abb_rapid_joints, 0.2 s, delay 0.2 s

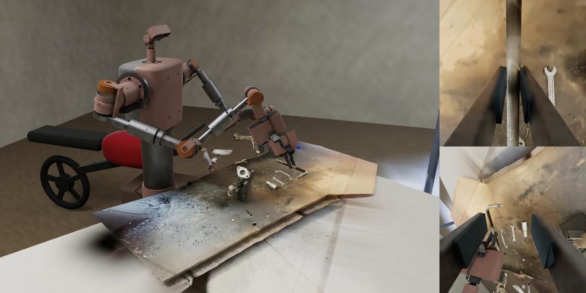R joints 162 -96 -113 -62 31 103 83, 624 -69 260, 36 29 -89, -68 -57 -46, 47. L joints -127 -90 135 -81 -13 84 2, 652 177 93, 43 -12 -90, -69 -68 -24, 13. Camera 941 -1679 865, -32 88 -34, 94 34 0
T_ROB_R: MoveAbsJ [162.0,-95.6,-113.2,-61.8,30.8,102.6,82.6], vmax, fine, tool0;
T_ROB_R: g_MoveTo 46.5;
T_ROB_L: MoveAbsJ [-126.7,-89.9,135.1,-81.1,-13.1,84.1,2.3], vmax, fine, tool0;
T_ROB_L: g_MoveTo 13.2;

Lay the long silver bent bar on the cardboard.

T_ROB_R: MoveAbsJ [162.0,-95.6,-113.4,-61.5,30.8,102.8,82.5], vmax, fine, tool0;
T_ROB_R: g_MoveTo 45.6;
T_ROB_L: MoveAbsJ [-127.1,-78.3,119.8,-69.4,-27.1,84.1,8.2], vmax, fine, tool0;
T_ROB_L: g_MoveTo 0.0;
